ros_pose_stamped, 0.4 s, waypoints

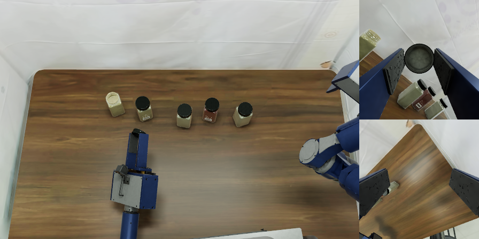R 385 -401 265, 26 0 -97, -67 -72 -18, 86. L 374 113 149, 95 -19 23, -30 -58 76, 40. Camera 64 37 1205, 32 -3 -95, -10 -99 0
right_pose: {position: {x: 0.3848, y: -0.4008, z: 0.2647}, orientation: {x: -0.919, y: 0.372, z: -0.122, w: 0.050}}
right_gripper: {position: 0.0860}
left_pose: {position: {x: 0.3742, y: 0.1132, z: 0.1485}, orientation: {x: 0.582, y: 0.212, z: 0.671, w: 0.407}}
left_gripper: {position: 0.0401}

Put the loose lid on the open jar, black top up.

right_pose: {position: {x: 0.3848, y: -0.4009, z: 0.2645}, orientation: {x: -0.919, y: 0.372, z: -0.122, w: 0.050}}
left_pose: {position: {x: 0.3749, y: 0.1127, z: 0.1527}, orientation: {x: 0.554, y: 0.228, z: 0.683, w: 0.418}}
left_gripper: {position: 0.0000}
